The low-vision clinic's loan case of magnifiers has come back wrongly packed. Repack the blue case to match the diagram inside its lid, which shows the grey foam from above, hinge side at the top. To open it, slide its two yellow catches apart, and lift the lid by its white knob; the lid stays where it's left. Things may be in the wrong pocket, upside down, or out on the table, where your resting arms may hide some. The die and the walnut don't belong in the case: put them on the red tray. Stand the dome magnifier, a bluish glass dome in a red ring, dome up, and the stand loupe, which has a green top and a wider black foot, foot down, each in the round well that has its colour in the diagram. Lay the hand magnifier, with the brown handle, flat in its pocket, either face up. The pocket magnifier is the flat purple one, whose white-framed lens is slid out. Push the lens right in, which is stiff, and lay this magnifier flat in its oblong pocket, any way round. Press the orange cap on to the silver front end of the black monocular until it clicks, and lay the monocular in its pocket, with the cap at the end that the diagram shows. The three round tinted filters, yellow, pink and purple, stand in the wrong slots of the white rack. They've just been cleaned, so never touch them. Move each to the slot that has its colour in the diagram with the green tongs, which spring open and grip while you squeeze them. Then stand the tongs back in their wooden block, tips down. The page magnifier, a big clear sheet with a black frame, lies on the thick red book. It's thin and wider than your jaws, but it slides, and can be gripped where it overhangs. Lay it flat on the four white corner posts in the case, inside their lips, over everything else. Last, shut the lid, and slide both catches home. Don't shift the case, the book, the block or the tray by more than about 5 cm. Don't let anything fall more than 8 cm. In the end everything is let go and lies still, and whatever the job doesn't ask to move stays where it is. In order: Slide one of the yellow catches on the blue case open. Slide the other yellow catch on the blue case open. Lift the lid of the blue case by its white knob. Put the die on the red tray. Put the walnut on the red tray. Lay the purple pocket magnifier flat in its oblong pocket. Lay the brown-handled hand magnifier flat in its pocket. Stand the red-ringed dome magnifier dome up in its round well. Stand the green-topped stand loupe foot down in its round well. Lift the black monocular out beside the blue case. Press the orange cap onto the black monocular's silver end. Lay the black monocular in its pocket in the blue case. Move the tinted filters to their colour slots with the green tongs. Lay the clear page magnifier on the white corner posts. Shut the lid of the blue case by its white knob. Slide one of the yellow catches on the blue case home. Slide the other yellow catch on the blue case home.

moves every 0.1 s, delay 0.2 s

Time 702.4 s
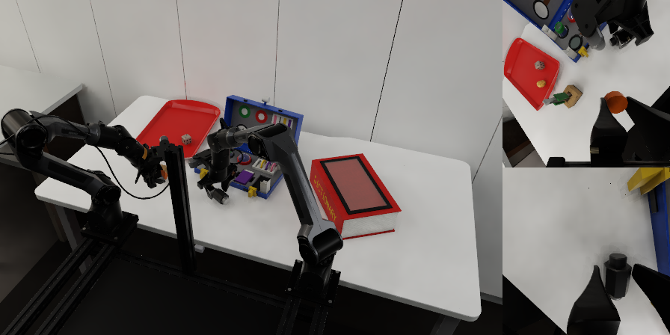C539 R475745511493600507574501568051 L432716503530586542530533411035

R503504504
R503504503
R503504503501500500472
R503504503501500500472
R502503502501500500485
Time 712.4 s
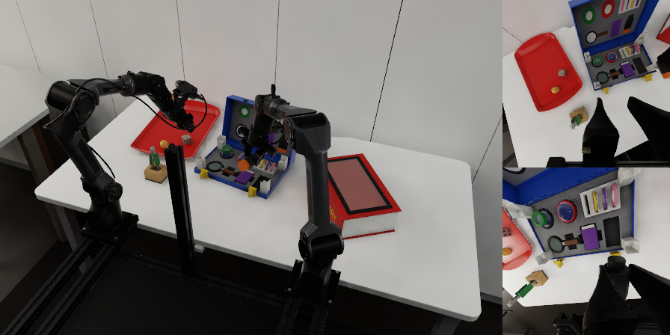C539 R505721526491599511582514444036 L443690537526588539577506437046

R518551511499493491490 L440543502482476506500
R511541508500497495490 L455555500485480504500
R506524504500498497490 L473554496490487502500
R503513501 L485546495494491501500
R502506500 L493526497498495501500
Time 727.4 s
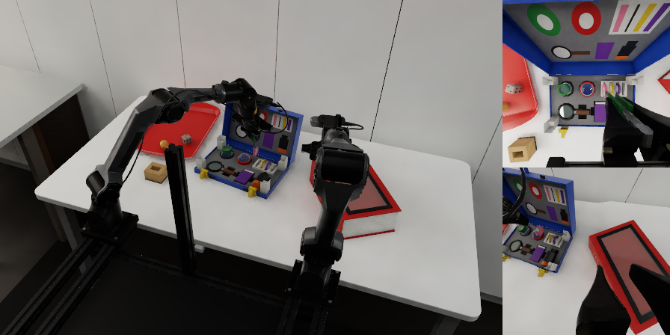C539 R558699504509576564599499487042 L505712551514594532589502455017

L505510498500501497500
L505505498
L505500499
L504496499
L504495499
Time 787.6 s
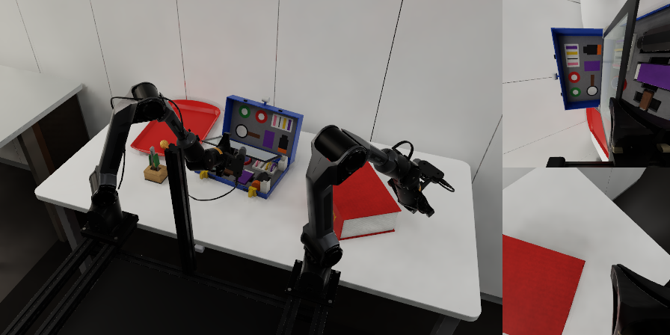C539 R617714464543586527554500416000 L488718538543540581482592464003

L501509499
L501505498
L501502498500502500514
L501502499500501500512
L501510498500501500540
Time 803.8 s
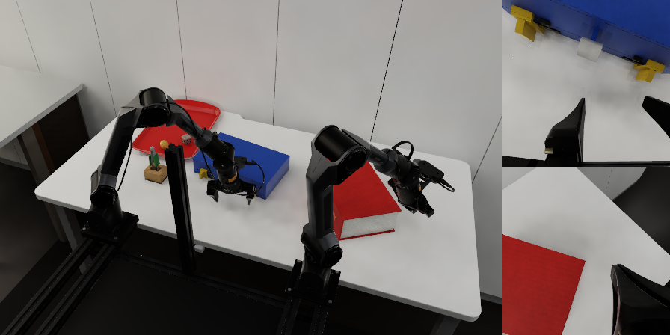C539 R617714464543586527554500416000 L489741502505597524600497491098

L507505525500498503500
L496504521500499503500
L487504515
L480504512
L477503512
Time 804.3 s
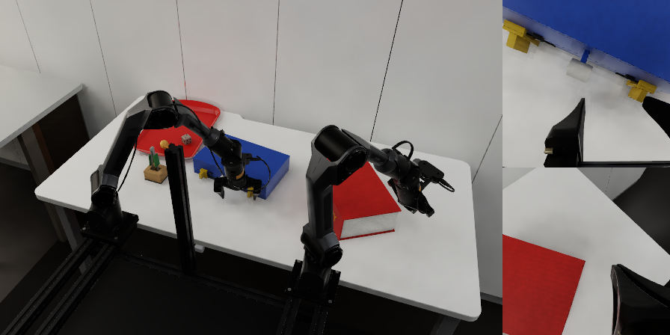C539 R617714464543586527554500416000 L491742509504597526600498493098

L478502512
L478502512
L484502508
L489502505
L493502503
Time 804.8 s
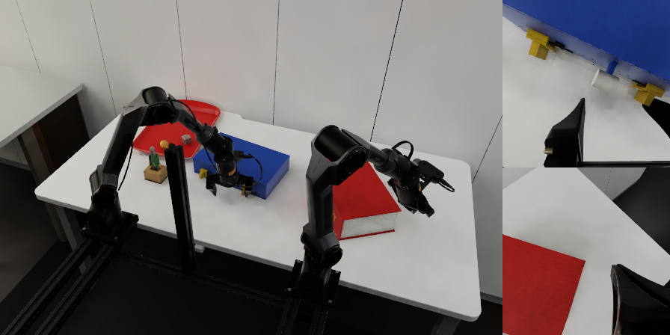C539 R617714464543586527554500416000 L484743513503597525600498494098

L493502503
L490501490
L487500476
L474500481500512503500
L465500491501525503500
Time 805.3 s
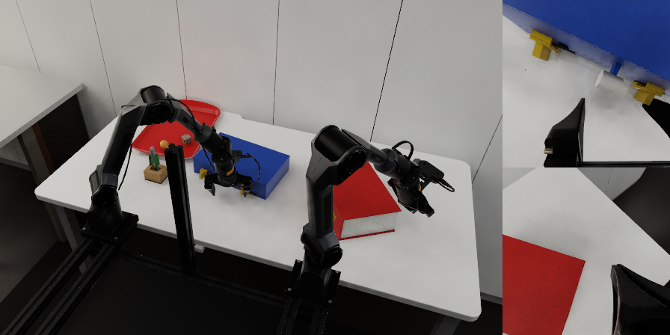C539 R617714464543586527554500416000 L483742511504597525600498494098

L463500508501537501500
L465500519501541500500
L471500520501538499500
L475500518501533499500
L479500515501528499500
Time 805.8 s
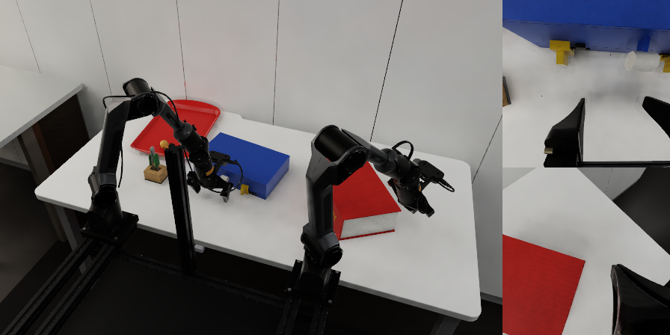C539 R617714464543586527554500416000 L467742512511597522587501451098

L481500513501525500500
L483500512501522500500
L484500511501520500500
L494500515501513500500
L505501519500507499500
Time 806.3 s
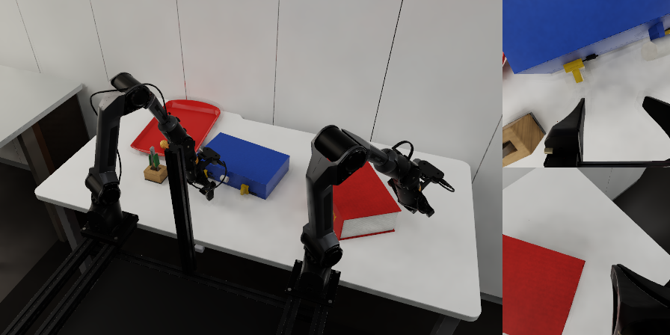C539 R617714464543586527554500416000 L459742517518597516564501423098

L511502521
L513504520
L515504509
L517503498
L518502491
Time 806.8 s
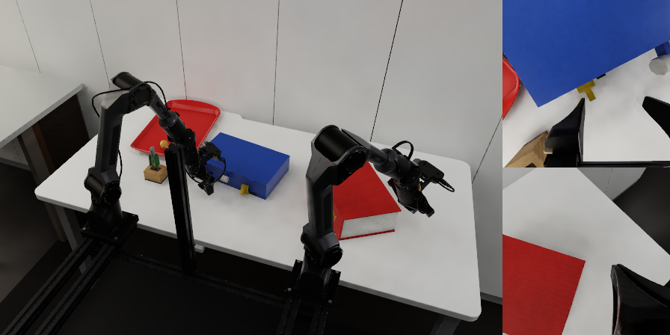C539 R617714464543586527554500416000 L462742525521596516559501419098

L519502487
L519502488
L518503488
L512502492
L507503495
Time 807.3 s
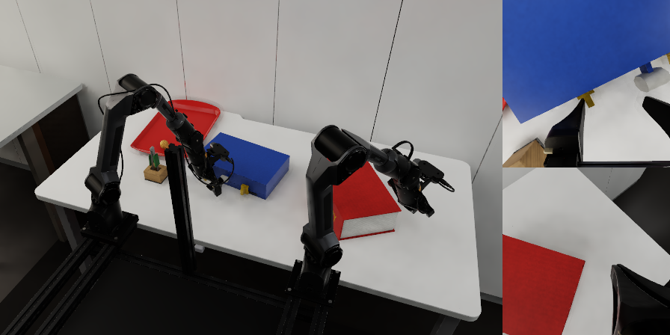C539 R617714464543586527554500416000 L469742522521596516560501420098

L505503496
L505503496
L497502487
L488500478
L485488472499494501500
L484476472498487501500
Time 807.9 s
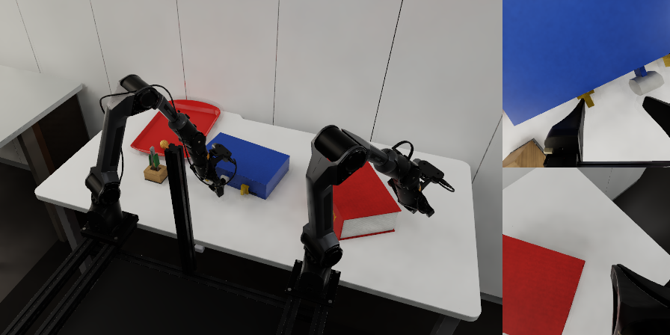C539 R617714464543586527554500416000 L468742520520597516560501420099

L492459483499476500500
L497449490499468500500
L499453494499469500500
L500460498499474500500
L500476500500485500500
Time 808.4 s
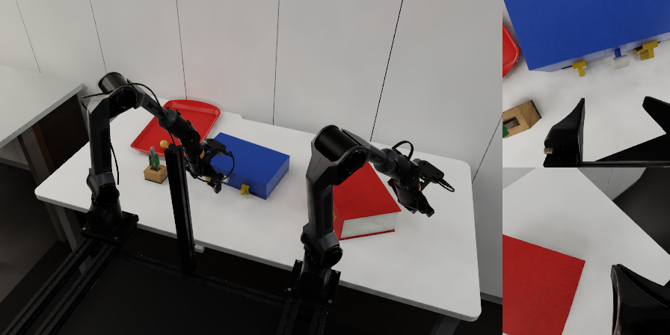C539 R617714464543586527554500416000 L466727512515597520581500441099

L499488501500492500500
L499496501500497500500
L500497501
L500497501
L500497501
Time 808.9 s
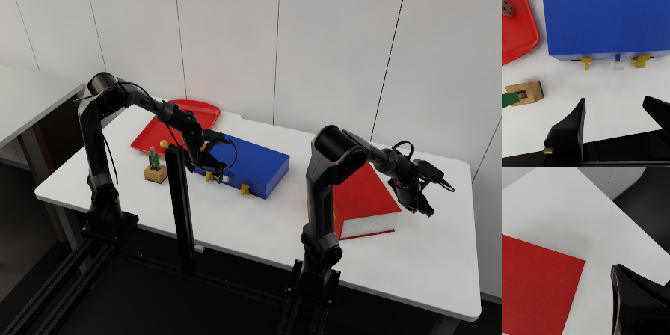C539 R617714464543586527554500416000 L466722511512597522588500452099

L500498501
hold
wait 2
R500500500500500500540
R500500500500500500540
R500500500500500500540
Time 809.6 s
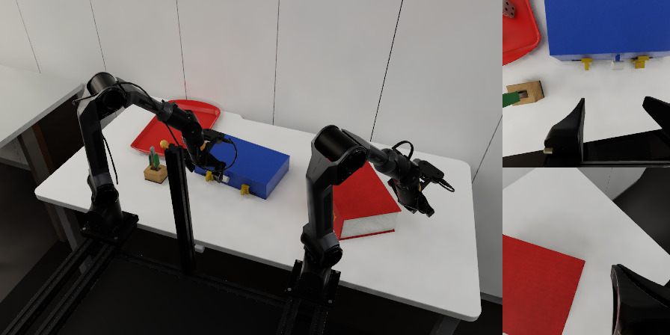C539 R617714464543586527554500416011 L466721511512597522588500452099

R500500501500500500538
R500500500500500500525
R500500500500500500509
hold
hold
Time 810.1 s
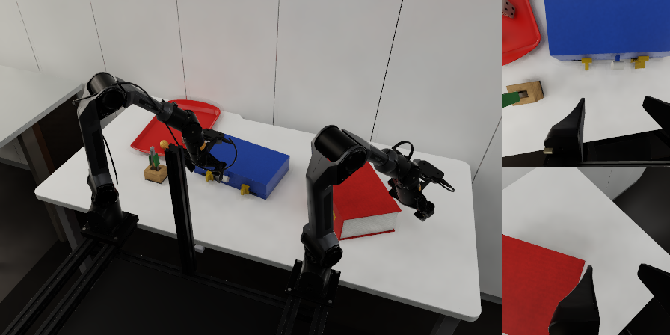C539 R617714464543586527554500416069 L466721511512597522588500452099

hold
hold
hold
hold
hold
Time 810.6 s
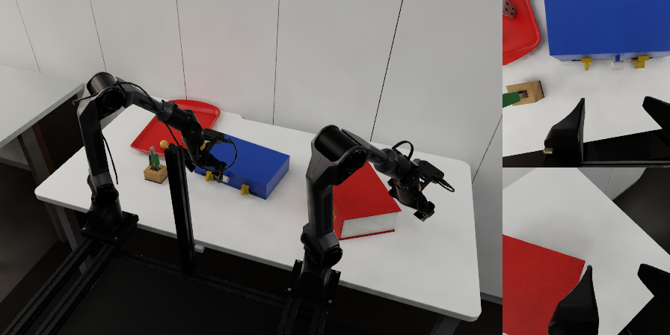C539 R617714464543586527554500416069 L466721511512597522588500452099

hold
hold
hold
hold
hold
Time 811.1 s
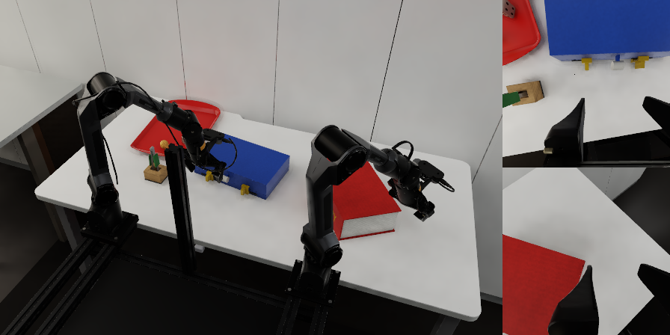C539 R617714464543586527554500416069 L466721511512597522588500452099

hold
hold
hold
hold
hold
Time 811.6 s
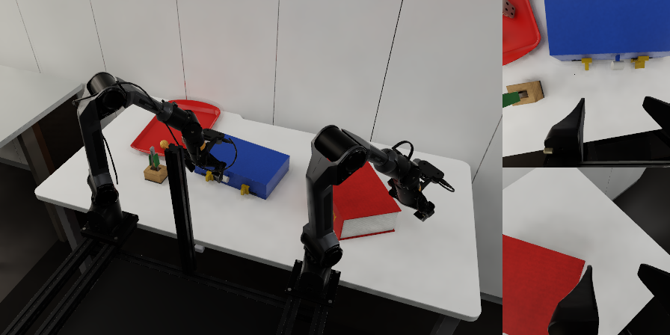C539 R617714464543586527554500416069 L466721511512597522588500452099

done
